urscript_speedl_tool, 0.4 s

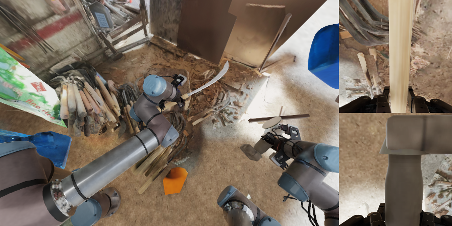R 491 689 118, 11 94 32, -64 -18 74, 50. L 44 623 362, 39 86 33, -40 -16 90, 32. Camera 875, -4 92 40, 100 4 0

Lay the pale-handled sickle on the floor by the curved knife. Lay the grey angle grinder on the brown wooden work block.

speedl(in_tool([-0.218, -0.048, -0.095, -0.05, -0.01, -0.45]), a=5) # right
rq_move(227) # right
speedl(in_tool([-0.137, -0.210, 0.086, 0.17, 0.06, 0.56]), a=5) # left
rq_move(255) # left
